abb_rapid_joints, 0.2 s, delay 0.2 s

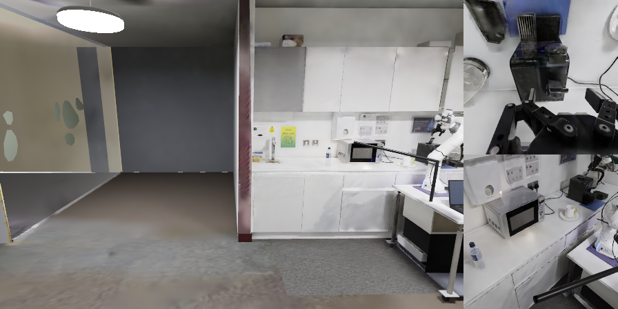R joints 44 -37 -63 -105 -25 108 -18, -326 -472 351, 1 -37 -93, 100 2 0, 87. Camera 2028 2629 789, 2 -98 -21, -100 -2 0
MoveAbsJ [44.3,-36.9,-63.2,-105.1,-24.9,108.4,-17.7], vmax, fine, tool0;
g_MoveTo 87.3;

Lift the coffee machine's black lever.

MoveAbsJ [34.5,-45.2,-55.7,-113.7,-27.8,107.9,-18.6], vmax, fine, tool0;
g_MoveTo 87.6;
